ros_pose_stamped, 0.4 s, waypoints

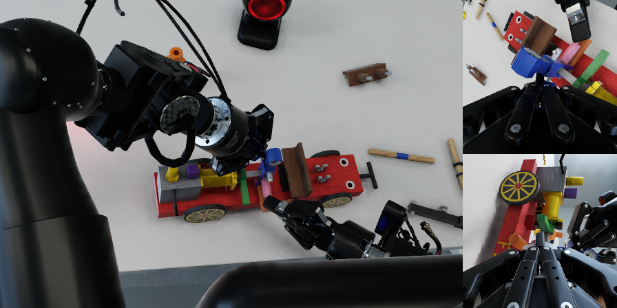R 272 -23 95, 62 74 -26, 16 20 97, 0. L 349 -12 121, 5 -64 -76, -56 62 -56, 0. Camera 3 197 883, 41 -18 -89, -9 -98 16
right_pose: {position: {x: 0.2725, y: -0.0230, z: 0.0953}, orientation: {x: 0.271, y: 0.745, z: 0.572, w: 0.210}}
right_gripper: {position: 0.0000}
left_pose: {position: {x: 0.3491, y: -0.0117, z: 0.1211}, orientation: {x: 0.282, y: -0.895, z: 0.335, w: 0.078}}
left_gripper: {position: 0.0000}

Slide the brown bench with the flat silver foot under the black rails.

right_pose: {position: {x: 0.2784, y: -0.0221, z: 0.0958}, orientation: {x: 0.271, y: 0.744, z: 0.573, w: 0.211}}
left_pose: {position: {x: 0.3465, y: -0.0115, z: 0.1221}, orientation: {x: 0.281, y: -0.896, z: 0.334, w: 0.079}}
